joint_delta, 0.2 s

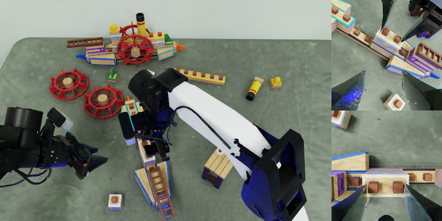R joints 43 129 121 -74 -14 -66, 326 40 97, -9 25 -96, 94 33 -1, 45. L joints -9 70 49 -36 38 18, 276 152 147, 31 -67 -68, -67 -66 35, 45. Camera 5 -8 708, 58 0 -81, 1 -100 0

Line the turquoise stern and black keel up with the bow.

R500500503496501500515 L500500500500500500501
